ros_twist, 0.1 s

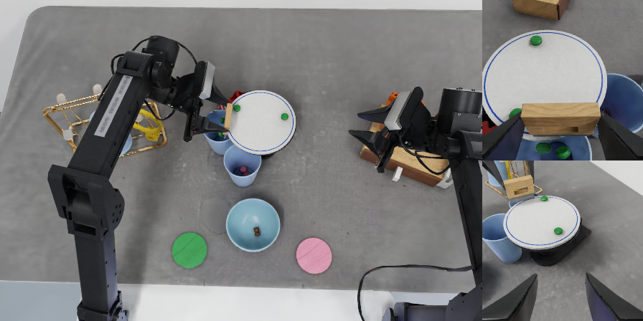R 375 -202 229, 42 76 -50, 87 -49 0, 39. L 419 68 174, -7 -77 -63, -100 8 0, 58. Camera -2 2 976, 37 3 -93, 2 -100 -2

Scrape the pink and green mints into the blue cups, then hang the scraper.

right_twist: {linear: {x: 0.000, y: 0.000, z: 0.000}, angular: {x: 0.00, y: 0.00, z: 0.00}}
right_gripper: {position: 0.040}
left_twist: {linear: {x: 0.001, y: -0.007, z: 0.012}, angular: {x: -0.02, y: 0.02, z: 0.00}}
left_gripper: {position: 0.016}
